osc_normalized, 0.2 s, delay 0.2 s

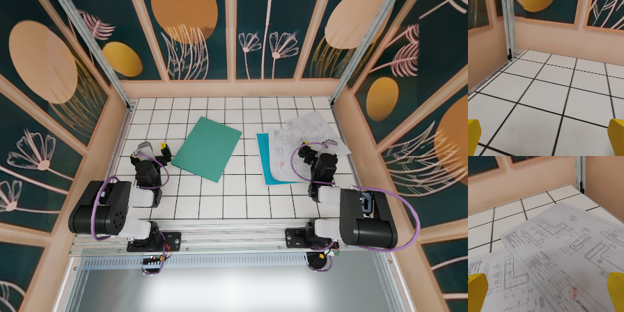R 350 -365 115, 94 -24 -25, -29 -94 -17, 86. L 353 342 124, 96 27 -12, 28 -96 6, 93. Camera -106 -2 845, 50 -1 -87, -2 -100 0

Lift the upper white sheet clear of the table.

[-0.002, -0.084, -0.020, 0.126, 0.165, -0.107, -0.65, 0.000, 0.000, 0.000, 0.000, 0.000, 0.000, -1.00]
